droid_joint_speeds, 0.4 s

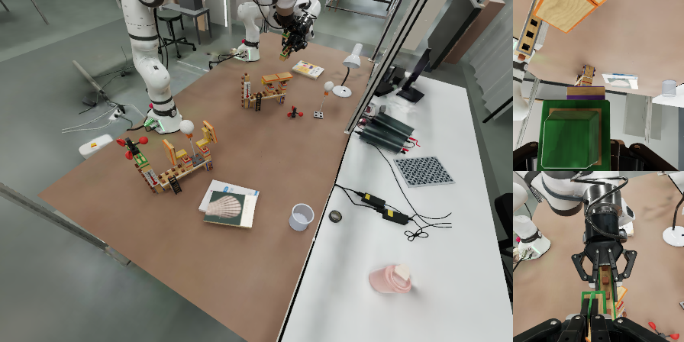R joints 64 7 -38 -93 49 106 -68, 486 -68 479, -12 69 -71, 98 -1 -19, 6. L joints -33 13 -3 -110 -82 128 -76, 485 -7 359, -6 -91 -41, 99 0 -15, 32. Camera 865 -1173 860, -23 55 -80, 89 46 6

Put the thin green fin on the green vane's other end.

[-0.09, 0.09, 0.07, -0.08, 0.09, 0.00, -0.13, 1.00, 0.01, 0.05, 0.00, 0.03, -0.03, -0.02, -0.05, 1.00]
